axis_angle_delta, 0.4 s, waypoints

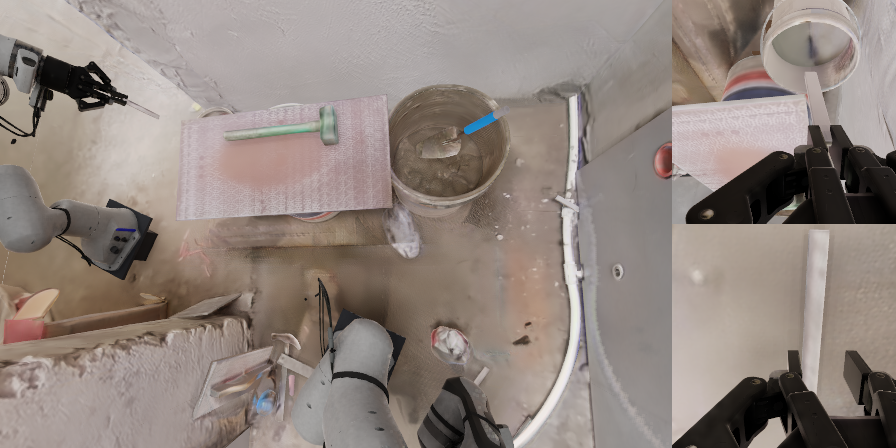R -62 -799 41, 1 0 -100, 22 97 0, 39. L 373 349 432, 16 -57 -80, 96 27 0, 12. Camera 225 -518 1149, 7 25 -97, 39 -90 -20

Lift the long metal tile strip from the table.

right position: 2.5 -0.6 -3.4; rotation: -0.27 0.91 -0.31 0.4; gripper: 3.8
left position: 1.8 -3.0 -6.7; rotation: -0.80 -0.17 0.58 0.8; gripper: 0.0
